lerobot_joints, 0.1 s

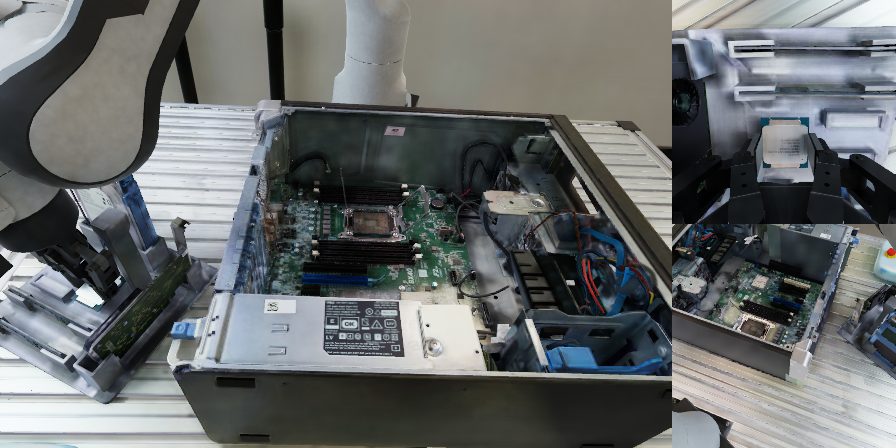R joints 13 40 -34 -110 30 134 -79, 555 -202 46, -11 3 -99, -9 -100 -2, 39. Camera 753 162 459, -69 -19 -70, -32 95 5
{"j1.pos": 12.6, "j2.pos": 40.1, "j3.pos": -33.9, "j4.pos": -110.2, "j5.pos": 29.6, "j6.pos": 134.2, "j7.pos": -78.6, "grip.pos": 46}

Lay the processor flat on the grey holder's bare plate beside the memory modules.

{"j1.pos": 11.8, "j2.pos": 42.3, "j3.pos": -33.1, "j4.pos": -108.7, "j5.pos": 30.0, "j6.pos": 135.5, "j7.pos": -79.1, "grip.pos": 34}
